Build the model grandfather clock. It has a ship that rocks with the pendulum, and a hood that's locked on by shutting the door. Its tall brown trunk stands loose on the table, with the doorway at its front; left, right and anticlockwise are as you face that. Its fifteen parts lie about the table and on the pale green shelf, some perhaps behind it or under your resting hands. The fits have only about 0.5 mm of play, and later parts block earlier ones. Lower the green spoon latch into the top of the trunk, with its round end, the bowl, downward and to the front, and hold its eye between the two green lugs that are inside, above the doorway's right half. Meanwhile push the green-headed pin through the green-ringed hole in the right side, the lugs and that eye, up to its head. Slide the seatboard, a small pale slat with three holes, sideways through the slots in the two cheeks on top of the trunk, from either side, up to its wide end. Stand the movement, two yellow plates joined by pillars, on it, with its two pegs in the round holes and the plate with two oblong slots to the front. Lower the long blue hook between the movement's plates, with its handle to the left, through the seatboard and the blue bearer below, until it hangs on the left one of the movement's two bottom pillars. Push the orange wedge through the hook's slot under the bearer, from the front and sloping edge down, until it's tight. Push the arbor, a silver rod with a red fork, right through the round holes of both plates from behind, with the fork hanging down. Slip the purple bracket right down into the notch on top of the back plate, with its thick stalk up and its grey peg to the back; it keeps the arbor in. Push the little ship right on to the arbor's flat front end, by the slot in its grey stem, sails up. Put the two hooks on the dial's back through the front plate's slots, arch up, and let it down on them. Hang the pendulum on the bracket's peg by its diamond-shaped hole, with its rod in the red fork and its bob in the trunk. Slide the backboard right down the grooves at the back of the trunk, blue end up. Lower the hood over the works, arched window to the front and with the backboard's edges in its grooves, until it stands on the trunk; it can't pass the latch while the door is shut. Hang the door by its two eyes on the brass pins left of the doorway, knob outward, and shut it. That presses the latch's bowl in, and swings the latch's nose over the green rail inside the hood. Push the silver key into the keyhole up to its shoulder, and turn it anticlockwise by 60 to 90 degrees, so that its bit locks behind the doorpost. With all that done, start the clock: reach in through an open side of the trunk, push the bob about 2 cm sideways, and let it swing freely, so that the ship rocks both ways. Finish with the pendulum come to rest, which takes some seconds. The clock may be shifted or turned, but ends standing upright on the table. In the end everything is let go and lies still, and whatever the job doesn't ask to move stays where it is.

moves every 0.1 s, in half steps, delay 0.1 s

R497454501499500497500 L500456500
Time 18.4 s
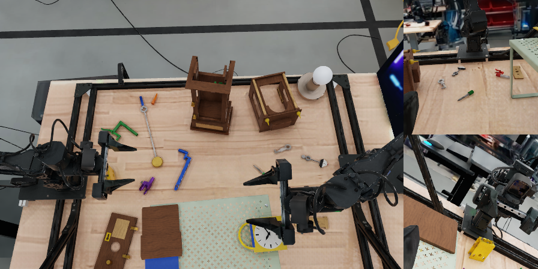C566 R515680287401509495491448585080 L446708315600504506506512401080

R496410500500498494500 L499412497501500503500
R500420506499494482500 L499404491500504515500
R501460513497492471500 L502424484500508528500
R500490511497494475500 L501458487500506522500
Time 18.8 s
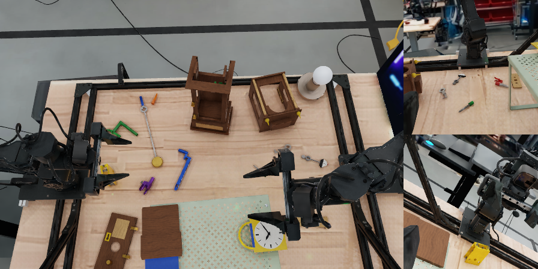C566 R514666288402520492483450585080 L445692314599513504503513401080

R510494513495496474500 L500464485502506522500
R520496519493496469500 L499462482502508531500
R534496529490496461500 L497450480500510537500
R540496529487498462500 L497454481500508537500
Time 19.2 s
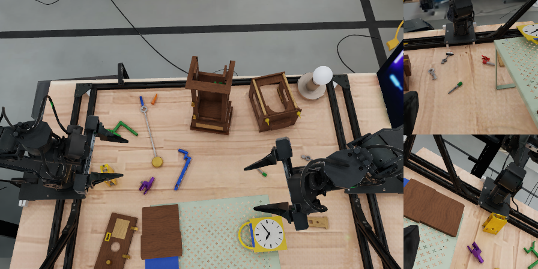C566 R517665293409540489471459587080 L444683311595532499495513401080

R553498530487500462500 L494456478502508538500
R561498531487502462500 L491460479504508538500
R568496530486502464500 L490464481503508536500
R569496526486504466500 L490468483504508534500
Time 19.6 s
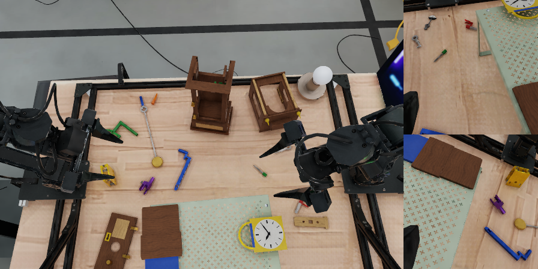C566 R527665299420559486465473590080 L441675307585553496487512402080

R547498517491504479500 L494478489502506522500
R548498515491504479500 L491482490502506522500
R553498517490504477500 L492482488504506523500
R556496516490504477500 L490480487502506522500
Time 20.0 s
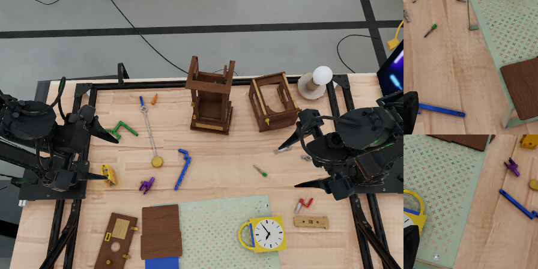C566 R540664303433572484464488593080 L439669305572569493480511403080

R545498512492504482500 L490488492501504518500
R537498509494504487500 L491490494503502514500
R530500506496504490500 L494492493502502512500
R524500503495504491500 L495494496501502509500
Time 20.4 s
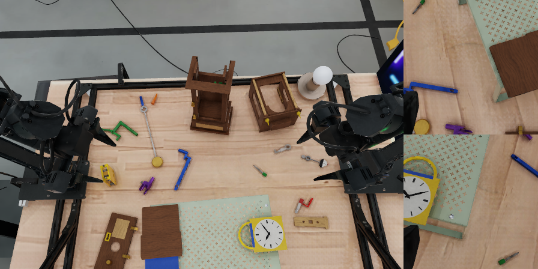C566 R547664306439578482466495594080 L438668303564577492477510403080

R520498504496502494500 L497496497501502507500
R516498504496500494500 L497496497501502507500
R512500503 L499496497
R511500500497502497500 L498498499500500504500
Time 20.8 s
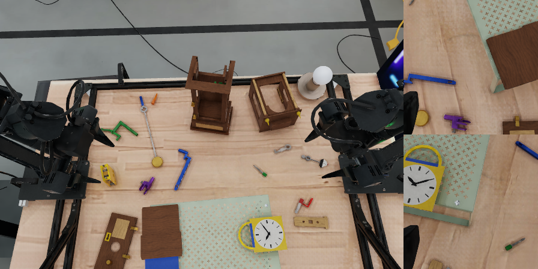C566 R551663306443580481467500594080 L437667303560580493475509404080

R509500499500502496500 L498498499
R510498502 L498498499500502504500
R509500504497500497500 L499498497
R506500502
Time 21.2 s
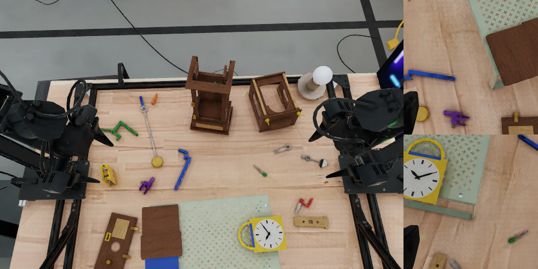C566 R553663307444581481468500595080 L436666303558581492475509404080

hold
hold
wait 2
R525508482503488499500 L475508481501512503500
R548516466501476498500 L451516465501524503500
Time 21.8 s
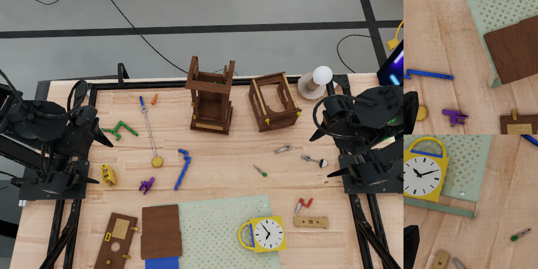C566 R555663306446581479466502594080 L435667301557582491472509404080

R554518462501474498500 L447518461499526502500
R554520468500474500500 L444518469500528500500
R560522468500470500500 L439522469499530502500
R551522475501474498500 L448520475499526502500
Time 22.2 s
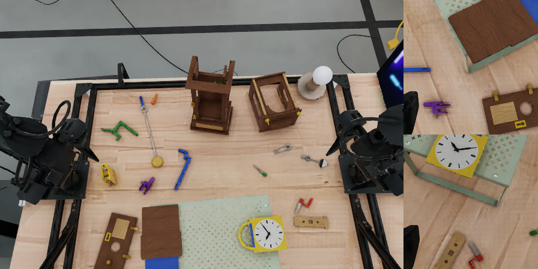C566 R566667299451581469448501586080 L423670295553582480453509412080

R551522480501474498500 L448522479500526500500
R552524484500474500500 L448522483500526500500
R549522485500474500500 L451522487500524500500
R529514492500484500500 L471512492500514500500
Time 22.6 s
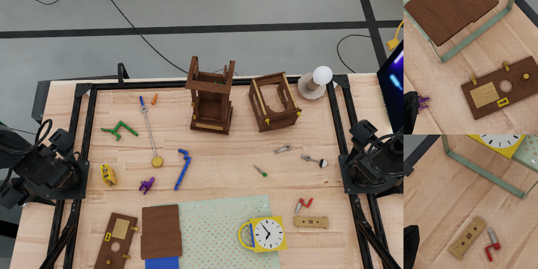C566 R576671295457581460433501575080 L412675292548582470438508422080

R523512496500488500500 L476512497502512501500
R525514497501488498500 L477512499500512500500
R526514495501486498500 L477514497499514502500
R520510499500490500500 L483510500500510500500
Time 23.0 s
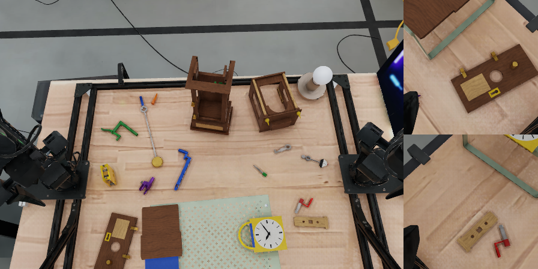C566 R582673295460581457427501569080 L407676292546582466432508427080

R513508499500492500500 L484508496500510500500
R512506498500494500500 L487506499500506500500
R510506497500494500500 L489504500500504500500
R509506499 L490506498500504500500
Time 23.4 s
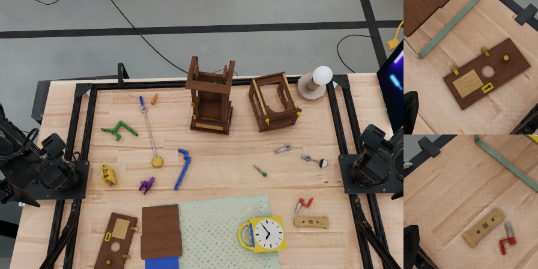C566 R584674294463581454424501565080 L405678292544582463428508431080

R509506499501496498500 L492506499500506500500
R510506497501494498500 L491504501
R507506499 L494502500500504500500
R503504499 L496502498
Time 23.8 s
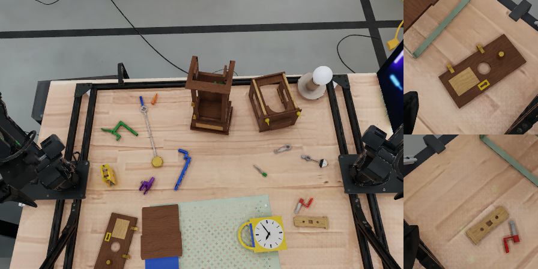C566 R586675294464581453422502562080 L403678292543582462427508432080

hold
hold
hold
hold
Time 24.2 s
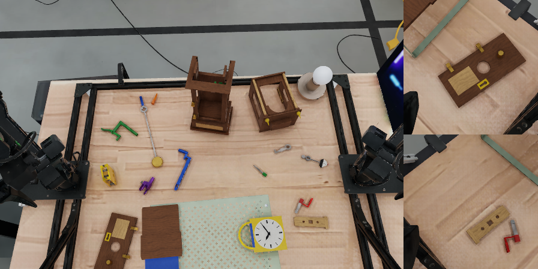C566 R586675294464581454422501563080 L403679292543582462426508433080

R490506515502514501500 L510504517502486501500
R479510530503528499500 L522508531502472501500
R473512541503536499500 L527512539502464501500
R475512541501536498500 L524512542502464501500
R479512541501536498500 L520512542502464501500
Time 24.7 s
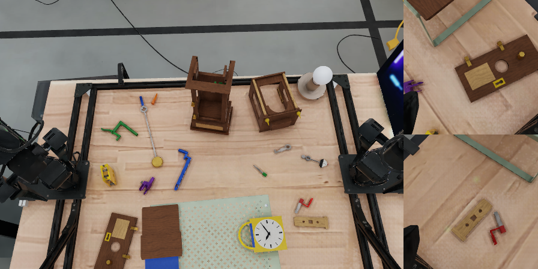C566 R581677301455582464438501578080 L408681298550583474443508418080

R481512542501536498500 L517512544502464501500
R485514543501536498500 L515512543501464503500
R486514544501536498500 L514512545501464503500
R491514544502536496500 L508512544502464501500
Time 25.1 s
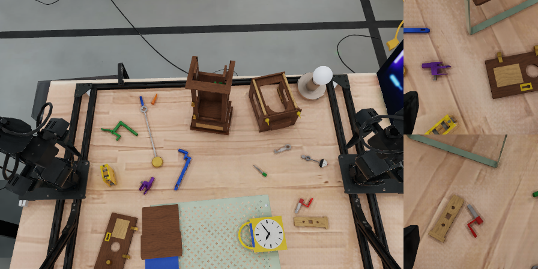C566 R578680310449583476459501591080 L411683306553584488465509407080

R493512545502536496500 L504512543502464501500
R498506527501522498500 L502508527500478500500
R500506522500518500500 L501506524499482502500
R499508523500520500500 L501506524499480502500
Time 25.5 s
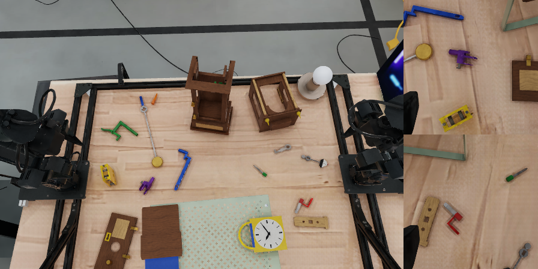C566 R578682316447583485476501597080 L412685311554584498482509402080

R500508528501522498500 L500508528500478500500
R500506517501514498500 L500504515500488500500
R501504513500510500500 L499502513502490501500
R501504513500510500500 L499504513502490501500
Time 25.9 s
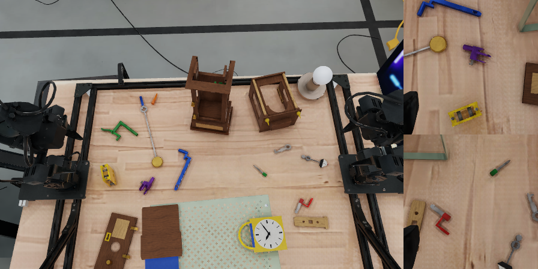C566 R578683320446584492488501599080 L412686314554584503493509401080

R501504513501512498500 L498504514500488500500
R503504510501510498500 L499504513500490500500
R502504512500510500500 L499502508500492500500
R500502511500510500500 L498502510500492500500
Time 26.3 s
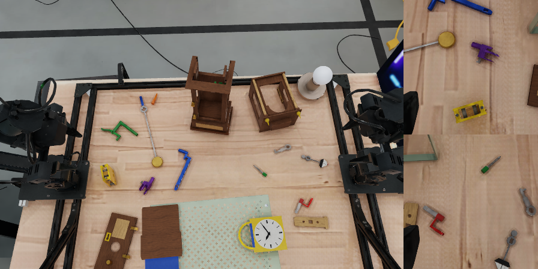C566 R578684323446584497495501600080 L412687317553584508500509400080

R500504511500508500500 L498502510500492500500
R501502509500506500500 L499502508500494500500
R500502504
hold
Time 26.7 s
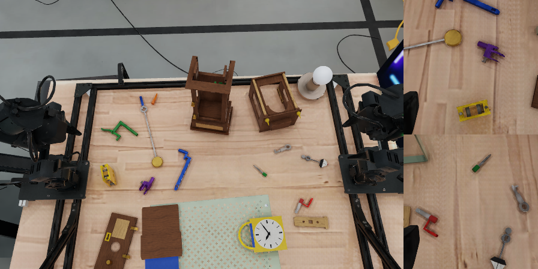C566 R578684324446584498499501600080 L412687318553584511505509401080

hold
hold
hold
hold
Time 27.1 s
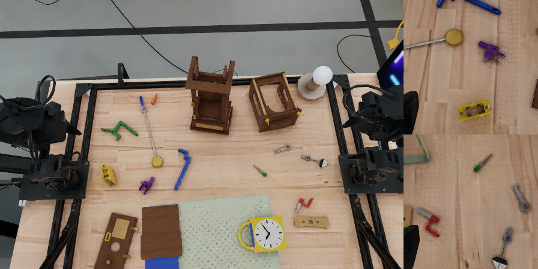C566 R578684324446584498499501600080 L412687318553584510505509401080

hold
R499494519500516500500 L501494520500484500500
R499488539500532500500 L502488538501468498500
R500484548501540503500 L500484548501460498500
R502484548501538503500 L496484548501460498500
R506484548501538503500 L493484549501460498500
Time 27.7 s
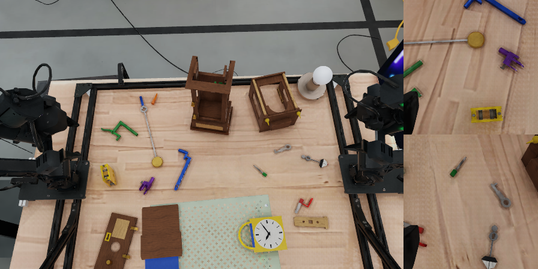C566 R578682333446583512524501597080 L413684326550584523529509405080

R510486549501540503500 L489484547501462498500
R514486546501538503500 L485486548501460498500
R517486548500540500500 L483486547503460499500
R521484545500538500500 L479484546503462497500
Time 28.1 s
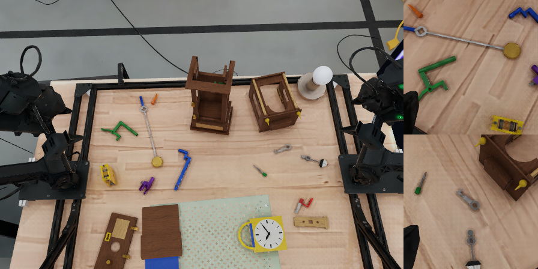C566 R581679341450583525546501589080 L411682334544583535551509414080

R522486546502538501500 L475484546502460496500
R525486540501536503500 L475484541501464498500
R523488533501530503500 L478488532503470499500
R519490527502524501500 L481490527503476499500
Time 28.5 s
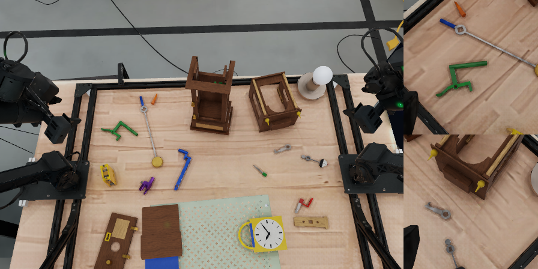C566 R586676350458582539569501572080 L407679342534582547572509432080

R509496515500512500500 L488494514500486500500
R509496510500510500500 L489494511500490500500
R512494513502512501500 L489496511501490498500
R512494513502512501500 L488496513501488498500
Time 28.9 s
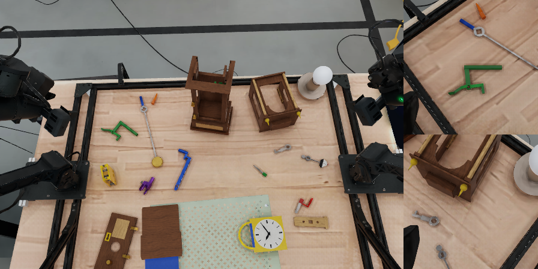C566 R589675353462582543575500566080 L405678345529581550579509440080

R510496508500510500500 L492496510500490500500
R506496507500508500500 L493496508500492500500
R506496507500508500500 L493496508500492500500
R508496507500508500500 L491496507502492501500
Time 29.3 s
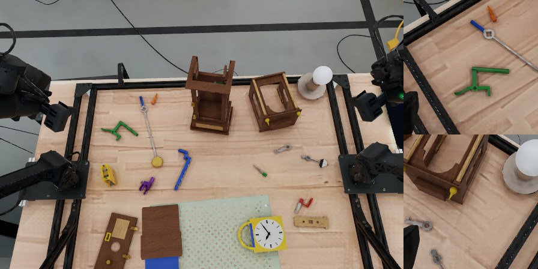C566 R590675354464582545579500562080 L404677347526581552582509444080

R508498507500506500500 L493496508502492501500
R505498504502504501500 L493498506500494500500
hold
hold
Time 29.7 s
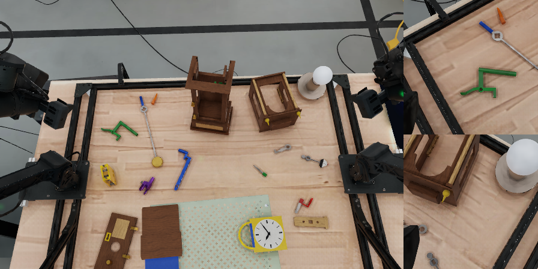C566 R591674355466581547581500559080 L403677348524581554585510448080

hold
hold
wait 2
R474486507507488505500 L527484507509512495500
R447472513513476510500 L553470513515524489500
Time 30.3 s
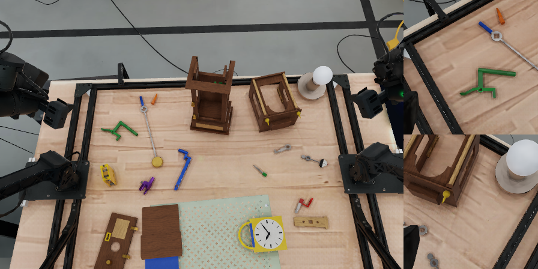C566 R590674356464581547580500561080 L404676348526580554583510445080

R459476511511482509500 L541478510512518492500
R460476508511484509500 L541476506510518491500
R447468504514476512500 L555468503513524488500
R455474504511480511500 L544474503511518489500
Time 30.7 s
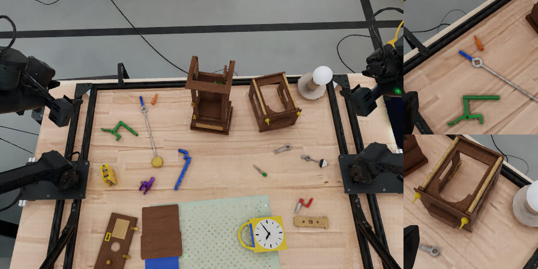C566 R580668357451573548569499572080 L414670350541572556575509434080

R455472499510482513500 L546474497511520489500
R438464492514474514500 L559466492514526486500
R427454483516470519500 L573456484516532483500
R428454480514470519500 L571452479515530480500
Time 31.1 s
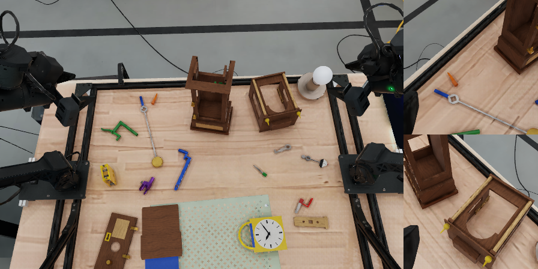C566 R570662356438565545558499581080 L423665349554564554565509425080

R431452474511470520500 L570452472513530479500
R431450468511470520500 L567452467513532479500
R460468477507482514500 L539472479506518490500
R486488492502494505500 L514492493502506496500
